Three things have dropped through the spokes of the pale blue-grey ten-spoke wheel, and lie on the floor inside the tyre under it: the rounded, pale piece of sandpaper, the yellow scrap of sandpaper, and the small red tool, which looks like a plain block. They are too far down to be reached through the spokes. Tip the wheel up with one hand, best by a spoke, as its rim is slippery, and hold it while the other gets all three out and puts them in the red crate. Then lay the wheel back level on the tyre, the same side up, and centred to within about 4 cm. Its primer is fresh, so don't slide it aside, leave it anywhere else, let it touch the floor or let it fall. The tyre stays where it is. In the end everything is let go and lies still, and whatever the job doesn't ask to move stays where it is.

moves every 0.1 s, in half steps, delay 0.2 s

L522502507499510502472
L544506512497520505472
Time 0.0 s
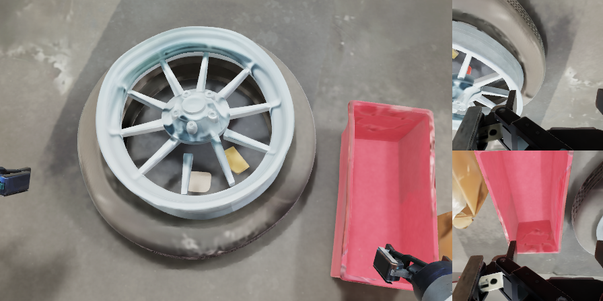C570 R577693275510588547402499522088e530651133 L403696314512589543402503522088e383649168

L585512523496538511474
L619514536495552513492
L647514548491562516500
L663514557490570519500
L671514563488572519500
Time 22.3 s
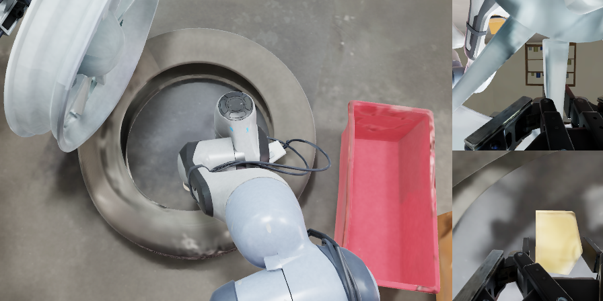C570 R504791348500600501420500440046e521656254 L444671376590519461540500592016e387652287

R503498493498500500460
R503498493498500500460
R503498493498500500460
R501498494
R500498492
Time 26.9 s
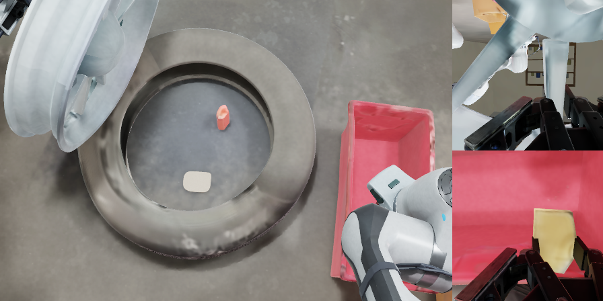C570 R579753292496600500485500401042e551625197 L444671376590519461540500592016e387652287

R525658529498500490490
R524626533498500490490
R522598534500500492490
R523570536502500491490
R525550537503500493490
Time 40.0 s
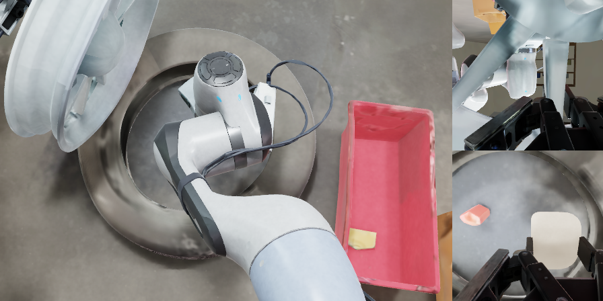C570 R503739336499600499491499400054e532633228 L444671376590519461540500592016e387652287

R680468452504504499490
R678466455506504499490
R675466458506504499490
R676466461508504498490
R678466463508504498490
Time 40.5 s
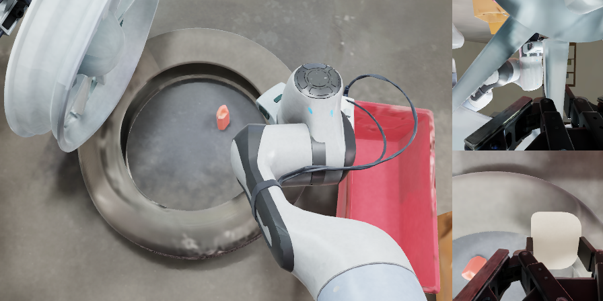C570 R539736327499600497489496401054e541628217 L444671376590519461540500592016e387652287

R681476464507504496490
R681488466507504496490
R664530470507504494490
R646568476507502494490
R602616489505502495490
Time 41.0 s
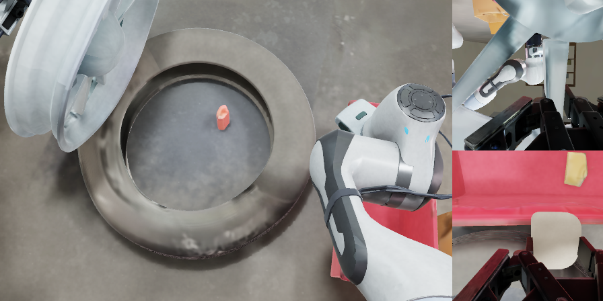C570 R572736318497600498486497401054e547626212 L444671376590519461540500592016e387652287

R566652503503500495490
R537674518
R522686526501500494490
R519666528503500493490
R517642531
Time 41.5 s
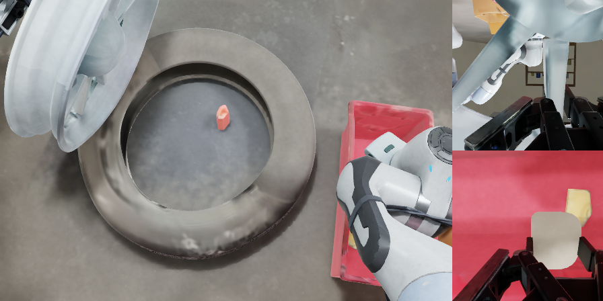C570 R584763312498600499486498401054e550630222 L444671376590519461540500592016e387652287

R517606531
R517578531
R516550535
R517532537
R515520540
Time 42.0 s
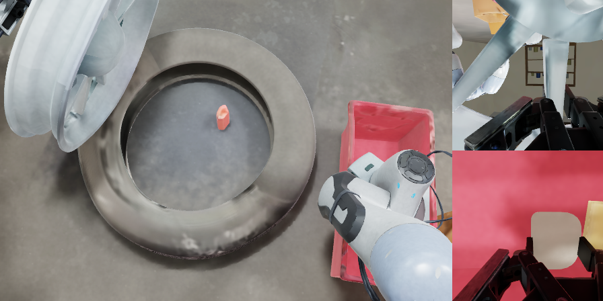C570 R584787311499600497486497401054e551638237 L444671376590519461540500592016e387652287

R515514538
R515508538
R514502536
R514500536
R514498536
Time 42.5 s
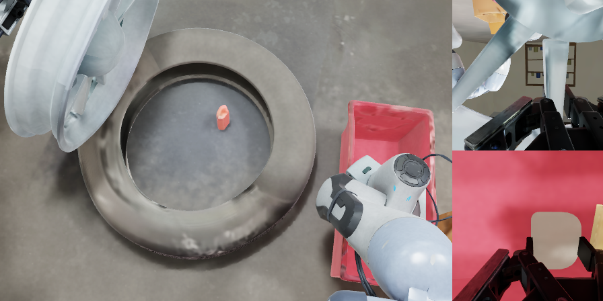C570 R584790311499600498486498401054e551640240 L444671376590519461540500592016e387652287

R514498536
R514498536
R513500530
R509504521
R504504509
R501504504
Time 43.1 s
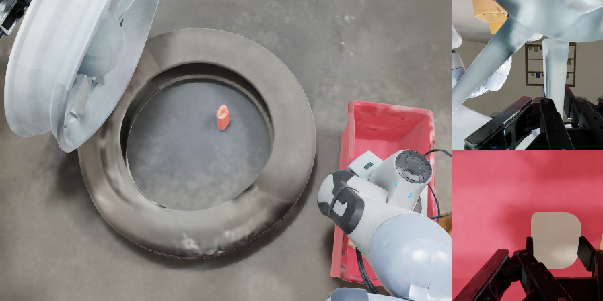C570 R586789316500600500486500401054e552641241 L444671376590519461540500592016e387652287

R498500499
R498496499
R498496499
R500496498
R500496498
R500496498
R500496498
R500496498
R500496498
R500496498
R500496498
R500496498
R499496496
R499496496
R499496496
R499494496500502500535
R499494496498502500535
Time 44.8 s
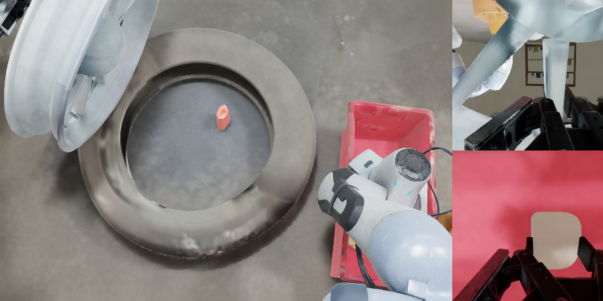C570 R586790316500600500486500401054e552642242 L444671376590519461540500592016e387652287

R499484496498502500535
R499474494498502500526
R498444492498502500513
R497418488
R497374486
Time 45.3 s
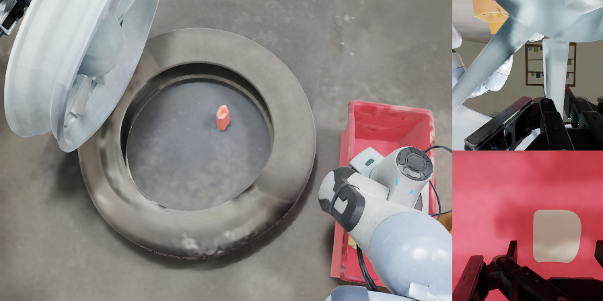C570 R586787318500600502486502401088e552639239 L444671376590519461540500592016e387652287

R496340484
R494318483
R492310485495500497500
R473318500495492497500
R458330516495486495500
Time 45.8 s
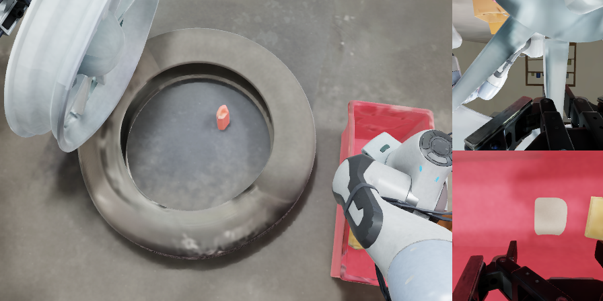C570 R585760318498600502486502401088e550631225 L444671376590519461540500592016e387652287

R424372546494474493500
R395408571494464491500
R373458591494454491500
R367494600491448490500
R369520608491446490500
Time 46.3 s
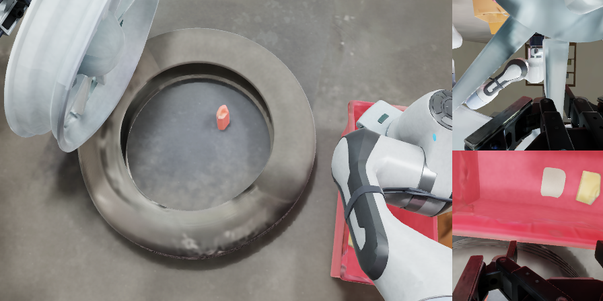C570 R569732325496600504503504400088e547627214 L444671376590519461540500592016e387652287

R374532613491446490500
R374536620491444490500
R372534622492444492500
R371532624494444491500
R369530625494446491500
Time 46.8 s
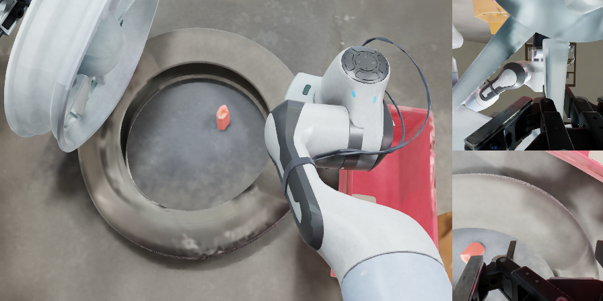C570 R540733342496600503538504408088e541631226 L444671376590519461540500592016e387652287

R369532625495446489500
R369536625495446489500
R374560621495448489500
R378582621496450491500
R403626605496458491500
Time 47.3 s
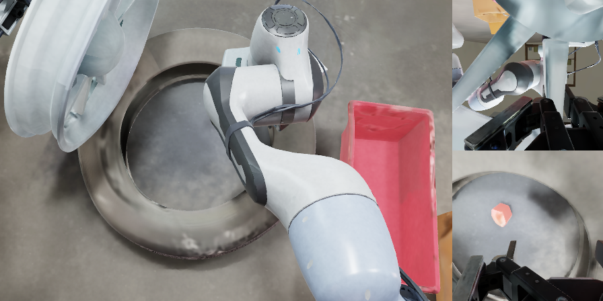C570 R512735360496600502568504427088e535643243 L444671376590519461540500592016e387652287

R426660589498466490500
R460668565497480488500
R482658547500488490500
R496626536502494491500
R502596526502496491500
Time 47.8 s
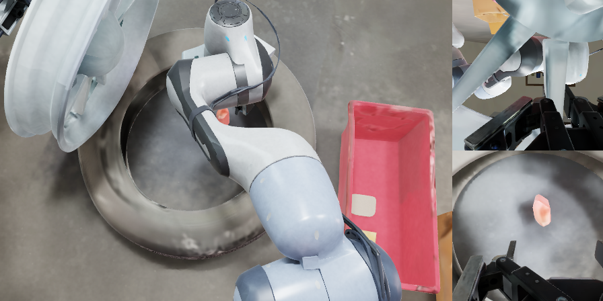C570 R497758372496600499581502441088e529660259 L444671376590519461540500592016e387652287

R503566520502496491500
R504548518502496491500
R502534516502498491500
R502530516502498491500
R504528516502498491500
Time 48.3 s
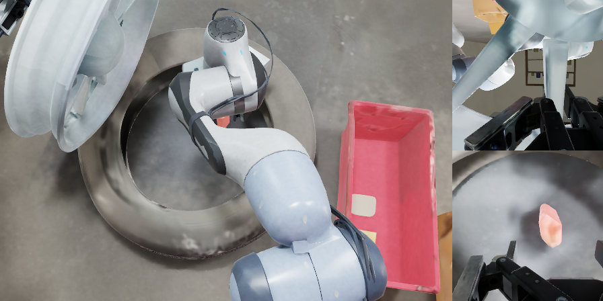C570 R497768373497600499581502442088e528668263 L444671376590519461540500592016e387652287

R503528514502498491500
R503530514502498491500
R503530514502498491500
R499526513501498494500
R496520511
R497510507
hold
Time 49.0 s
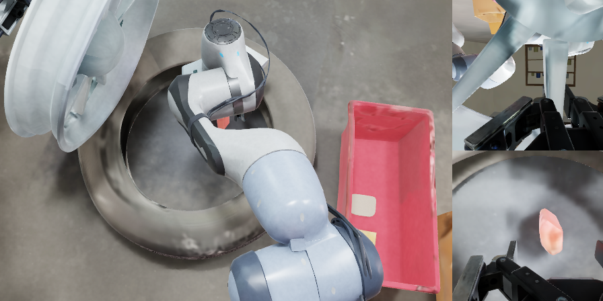C570 R497772375500600499583500444088e527670264 L444671376590519461540500592016e387652287

R502494500
R501490496
R503492493
R502496491
R504498489
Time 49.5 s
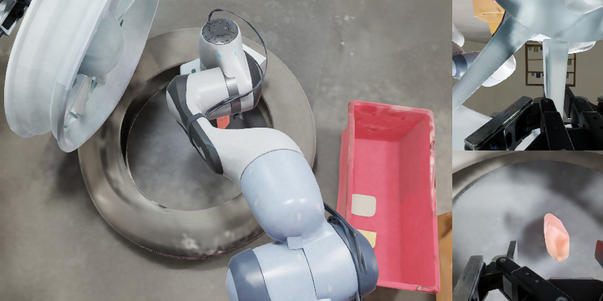C570 R497772377500600501582500443088e527672265 L444671376590519461540500592016e387652287

R502496491
R503496493
R503496493
R501496496
R501496496
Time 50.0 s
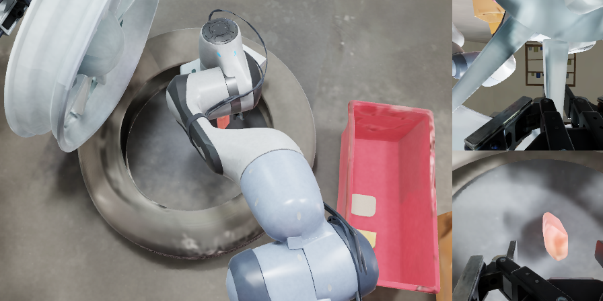C570 R497772376500600500582500443088e527672265 L444671376590519461540500592016e387652287

R501496496
R501498496
R501500496
R501502496
R501502496
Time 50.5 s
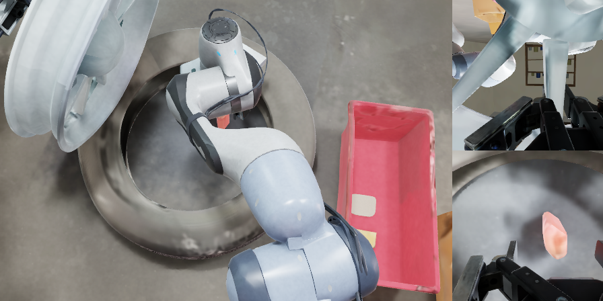C570 R497772376500600500582499443088e527672265 L444671376590519461540500592016e387652287

hold
hold
hold
hold
hold
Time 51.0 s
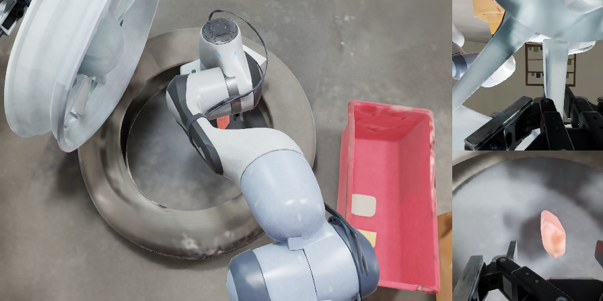C570 R497772375501600499582499443088e527671265 L444671376590519461540500592016e387652287

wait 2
R499518502502500501474
R498536500502500501474
R498554499502500501476
R497564497500500500493
R496558501
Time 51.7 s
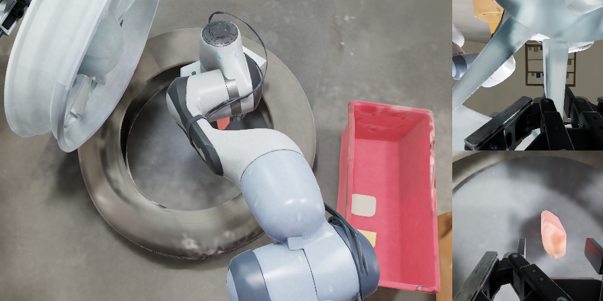C570 R497774374500600499582499443062e527671265 L444671376590519461540500592016e387652287

R496548507
R495534513
R495522515
R495514515
R495512515
